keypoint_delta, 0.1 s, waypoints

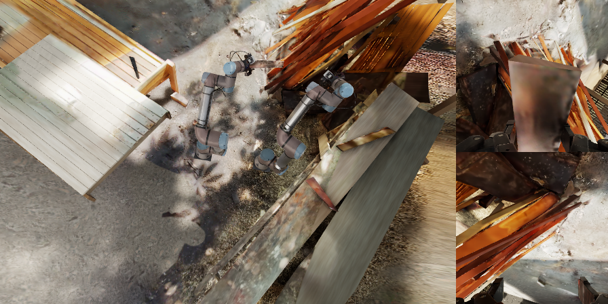R 801 1334 1099, 3 58 81, -90 36 -22, 88. L 285 1393 1215, 61 53 59, -9 -69 72, 56. Camera 1822, 7 93 36, 100 -8 0

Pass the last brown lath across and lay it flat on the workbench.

R424502561433490525470512467 L500500500503528472496472529
